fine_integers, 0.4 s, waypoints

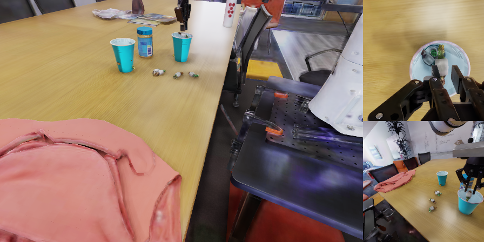R 592 -324 151, -10 -1 -99, -7 100 0, 23. Camera 189 584 378, 31 -74 -60, -90 -43 5
59156,-32352,15088,1054,-30388,119,2282

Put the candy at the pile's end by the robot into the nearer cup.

59940,-32673,14940,1105,-30616,54,4671
